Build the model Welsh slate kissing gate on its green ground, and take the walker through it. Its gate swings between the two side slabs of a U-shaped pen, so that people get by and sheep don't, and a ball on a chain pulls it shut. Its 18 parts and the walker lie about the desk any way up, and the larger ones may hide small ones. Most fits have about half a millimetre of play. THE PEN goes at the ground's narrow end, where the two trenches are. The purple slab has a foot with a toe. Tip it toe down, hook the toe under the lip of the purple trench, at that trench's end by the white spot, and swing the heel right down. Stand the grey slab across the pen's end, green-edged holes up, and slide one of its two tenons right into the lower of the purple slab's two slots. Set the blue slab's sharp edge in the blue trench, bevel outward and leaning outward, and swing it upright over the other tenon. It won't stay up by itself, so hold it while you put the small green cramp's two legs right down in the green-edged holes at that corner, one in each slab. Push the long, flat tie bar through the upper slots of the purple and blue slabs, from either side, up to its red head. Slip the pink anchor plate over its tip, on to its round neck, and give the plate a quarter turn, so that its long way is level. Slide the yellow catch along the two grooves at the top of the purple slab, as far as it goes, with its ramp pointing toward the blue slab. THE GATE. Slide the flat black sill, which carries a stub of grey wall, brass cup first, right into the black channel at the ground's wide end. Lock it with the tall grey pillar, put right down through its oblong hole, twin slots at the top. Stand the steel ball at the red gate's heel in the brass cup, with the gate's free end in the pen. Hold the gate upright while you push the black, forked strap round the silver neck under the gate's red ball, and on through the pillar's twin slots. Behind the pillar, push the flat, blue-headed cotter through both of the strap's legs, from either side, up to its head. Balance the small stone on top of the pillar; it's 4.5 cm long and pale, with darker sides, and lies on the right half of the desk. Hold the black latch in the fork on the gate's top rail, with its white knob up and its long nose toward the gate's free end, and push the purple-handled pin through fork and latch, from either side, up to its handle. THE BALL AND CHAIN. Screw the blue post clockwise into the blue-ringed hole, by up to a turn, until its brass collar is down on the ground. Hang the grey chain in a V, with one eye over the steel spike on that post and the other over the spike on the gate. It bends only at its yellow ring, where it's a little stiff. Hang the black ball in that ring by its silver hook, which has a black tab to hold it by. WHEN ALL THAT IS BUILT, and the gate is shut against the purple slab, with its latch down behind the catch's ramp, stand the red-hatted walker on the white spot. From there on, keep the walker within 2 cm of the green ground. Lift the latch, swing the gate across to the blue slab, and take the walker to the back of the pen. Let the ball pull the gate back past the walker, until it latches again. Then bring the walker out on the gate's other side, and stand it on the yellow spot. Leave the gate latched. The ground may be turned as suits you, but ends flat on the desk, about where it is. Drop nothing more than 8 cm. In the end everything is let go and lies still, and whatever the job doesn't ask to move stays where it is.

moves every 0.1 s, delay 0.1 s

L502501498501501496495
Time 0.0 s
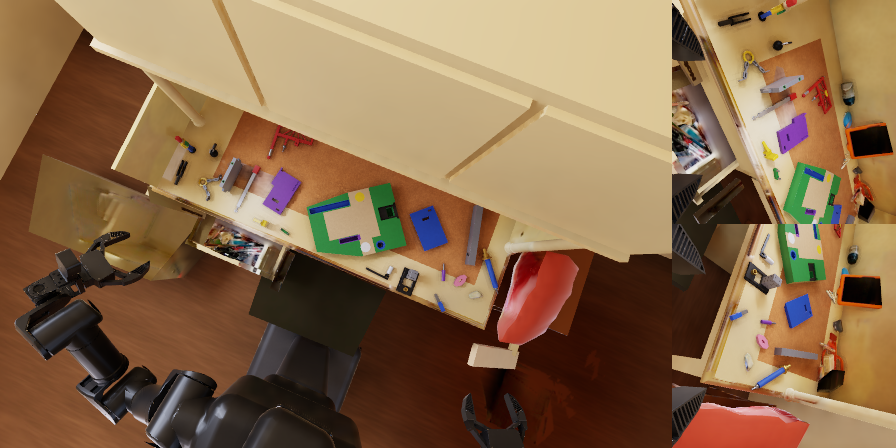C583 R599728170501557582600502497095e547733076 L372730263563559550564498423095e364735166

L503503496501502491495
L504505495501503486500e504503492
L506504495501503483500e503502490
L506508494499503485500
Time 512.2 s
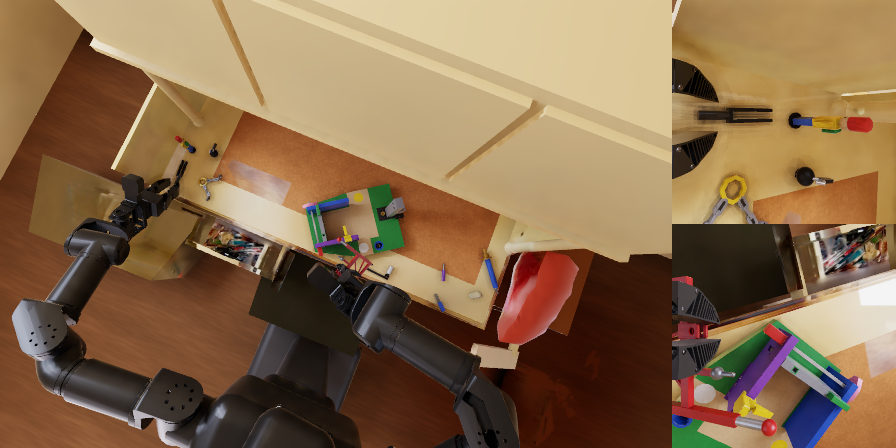C583 R503750244483592535565484574014e570654182 L364777319522571566594501467027e351686205

L501500504
L500500504
L500499504
L501499504
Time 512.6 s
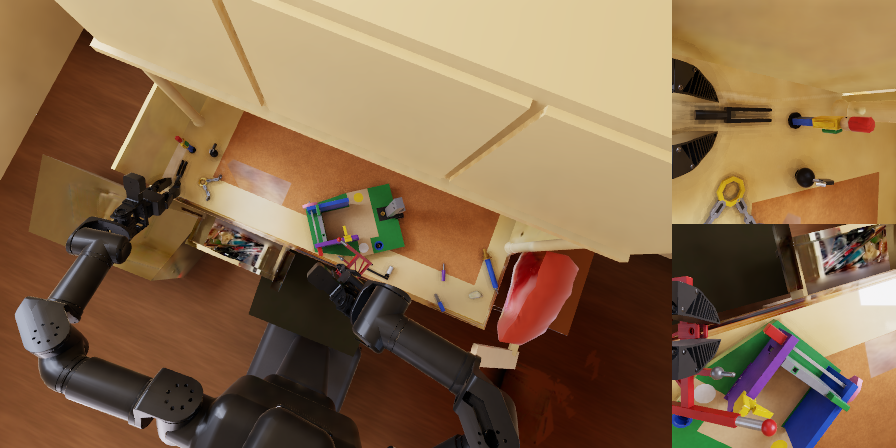C583 R503750244483592535565484574014e570654182 L364778320522571567595501467027e352687206

L501500504
L501500503
L500500503
L500500504
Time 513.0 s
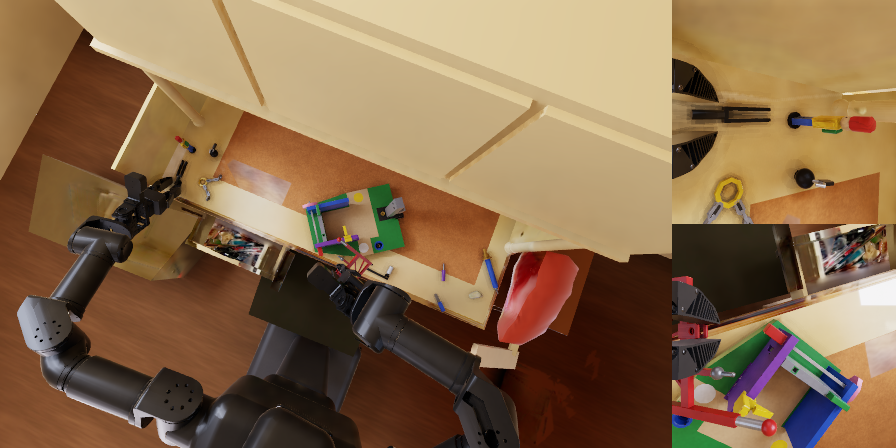C583 R503750244483592535565484574014e570654182 L365778320522571567595501467027e352688207

L501500504
L501500504
L500499503500499501472
L500498502500499501473
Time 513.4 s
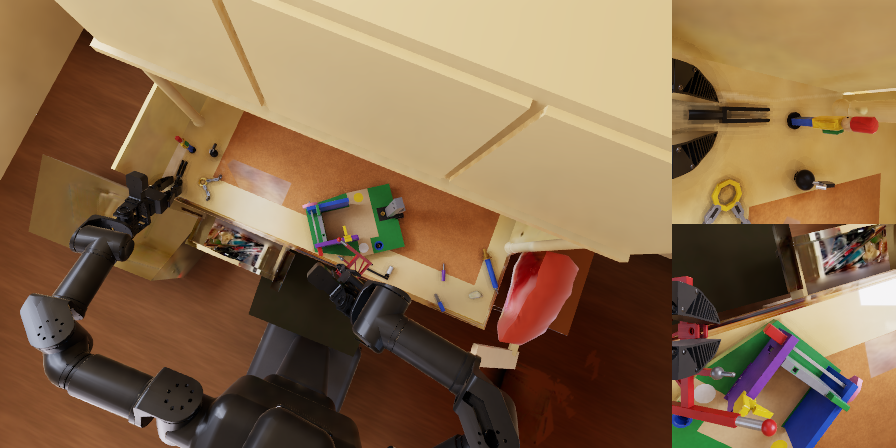C583 R503750244483592535565484574014e570654182 L365779321522571567595501468023e353689208

L501497501500500500482
L500498501501500500491
L500498501501500500491
L499499500500500500491
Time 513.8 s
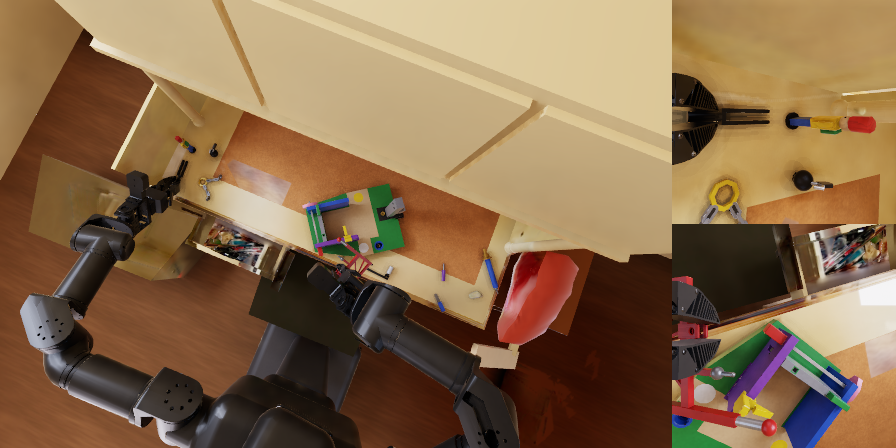C583 R503750244483592535565484574014e570654182 L365779322521571567595502468010e353689208

hold
hold
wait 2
L500493501
L500487501
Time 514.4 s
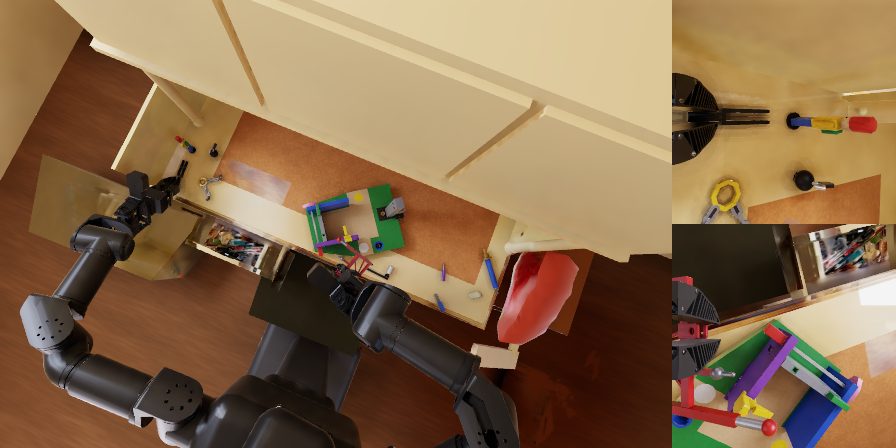C583 R503750244483592535565484574014e570654182 L365779321521571567595502468010e352689208

L501489501
L501490500
L501488500
L501484501
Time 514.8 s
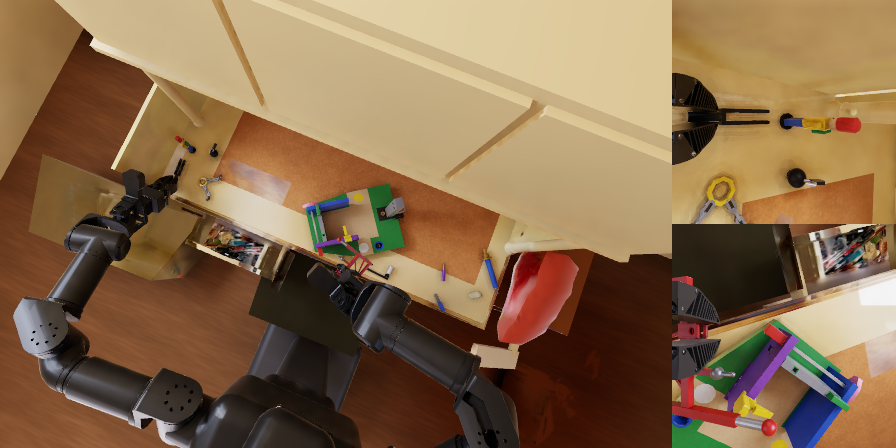C583 R503750244483592535565484574014e570654182 L365774321521571567595502468010e352687206

L502488501
L501489500
L501488500
L501491501
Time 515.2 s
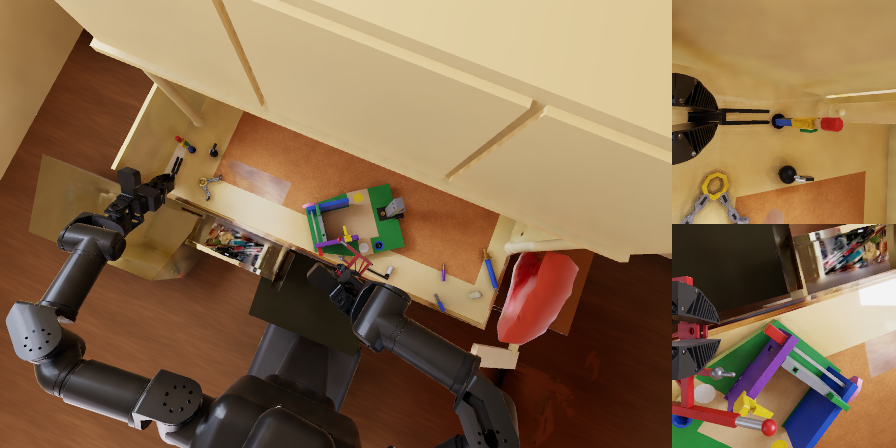C583 R503750244483592535565484574014e570654182 L365769321521571567595502468010e351685205

L502496501
hold
hold
hold
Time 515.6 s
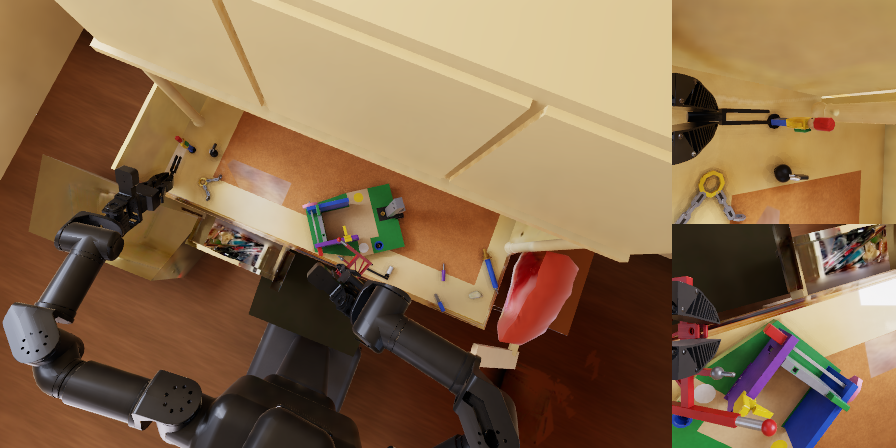C583 R503750244483592535565484574014e570654181 L365767322521571567595502468010e351684205

hold
R500497502501501502490 L506498498500503500491
R501493503503502503490 L511497497500505500491
R502491504504503504490 L514496496500506500491
R501495502503502502490 L509497498500503500491
R501497502502502502490 L508497498500502500491
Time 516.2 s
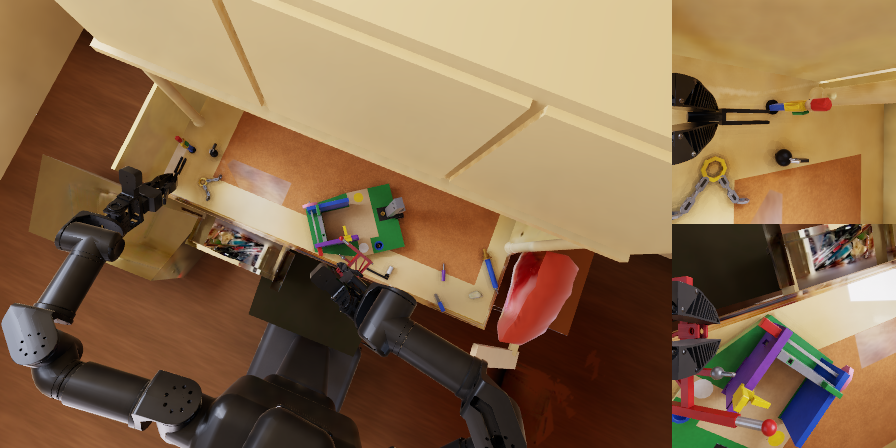C583 R503747246480590539568484571014e573655179 L369766321525571565593502462010e351683204

R500496502502502503490 L511496497500504500491
R501495504503502503490 L514496496500505500491
R500496504504502503490 L514495496500504500491
R501496504504502503490 L515496496500504499491
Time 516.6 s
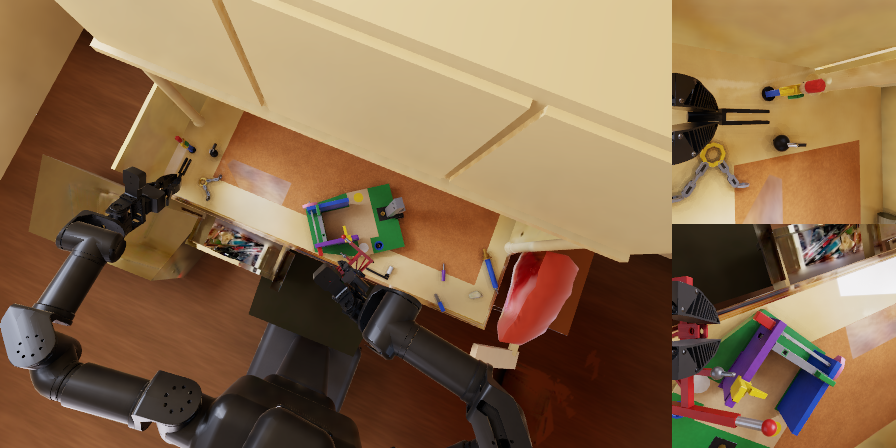C583 R503745247478587544571483569014e575656177 L373765319528571564590502457010e350682204

R501496503503502503490 L515495497500505499491
R501495504503503503490 L514495496500505500491
R501498502 L508496498
R501498502501501502490 L508497498500502500491
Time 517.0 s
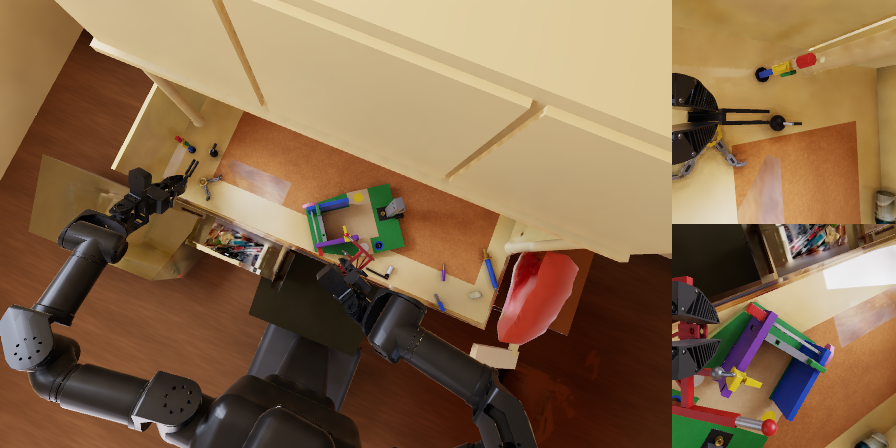C583 R504743249477584549574483565014e578657175 L379763318533571562588501452010e350682203

R501496505502502502490 L511497497500503500491
R502494507503502503490 L515496496501503500491
R502495506503502503490 L514496496500503500491
R502495506504502503490 L514495496500503500491
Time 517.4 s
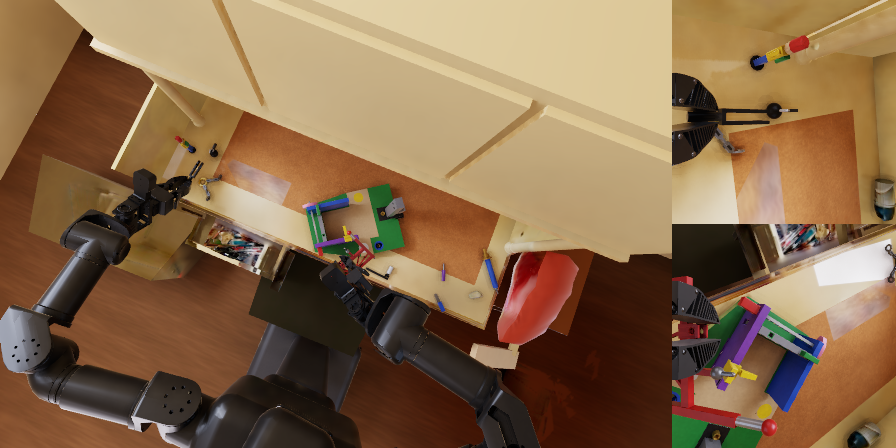C583 R505741251475582552576483563014e579658174 L383762316535571561586502449010e350681203

R501495506504502503490 L514494497500503500491
R502495506503503503490 L515495496500503500491
R502496505502502502490 L512496497
R502496505502502502490 L511497497500502500491
